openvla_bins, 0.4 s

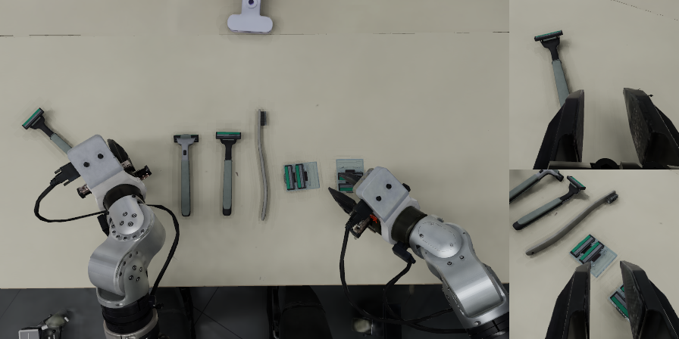R 122 23 778, -64 -42 64, 65 -75 16, 22. L -224 -27 804, -44 -62 65, 86 -51 9, 30. Camera 852, 0 -19 -98

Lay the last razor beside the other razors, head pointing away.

128 128 128 128 128 128 71 87 119 133 119 127 82 96
